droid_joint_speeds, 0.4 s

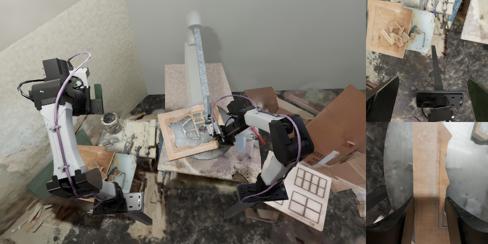R joints 15 97 50 -39 -42 -84, 237 -153 22, -14 65 -74, 98 19 -1, 38. L joints 11 85 111 -88 6 10, 272 351 316, 48 -2 -87, -2 -100 1, 87. Camera -172 40 993, 48 -3 -87, -7 -100 -1

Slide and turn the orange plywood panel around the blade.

[0.11, -0.23, -0.24, 0.44, 0.11, 0.67, 0.70, 0.00, 0.00, 0.00, 0.00, 0.00, 0.00, 0.00]
